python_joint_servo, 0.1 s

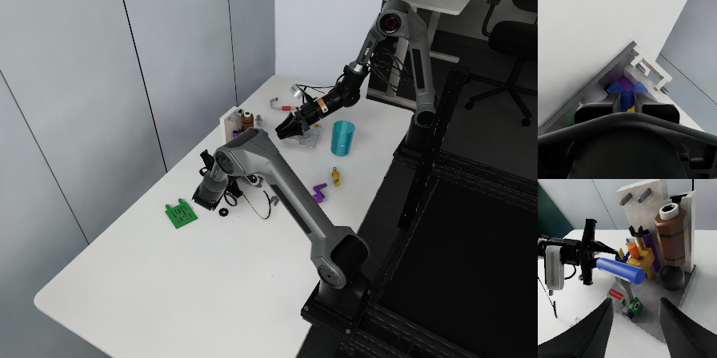R joints 13 113 -33 -40 -51 32, 365 -111 115, 61 64 -46, 54 -77 -35, 45. L joints -9 146 -77 68 -57 23, 462 40 51, 37 -86 -36, 71 1 70, 16. Camera -106 758 851, 37 -63 -69, -86 -51 0
right.servo_j([0.234, 1.966, -0.578, -0.690, -0.890, 0.567])
right.gripper.move(0.045)
left.servo_j([-0.150, 2.549, -1.351, 1.194, -1.000, 0.397])
left.gripper.move(0.016)

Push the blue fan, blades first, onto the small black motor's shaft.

left.servo_j([-0.157, 2.553, -1.356, 1.200, -1.006, 0.393])
left.gripper.move(0.000)
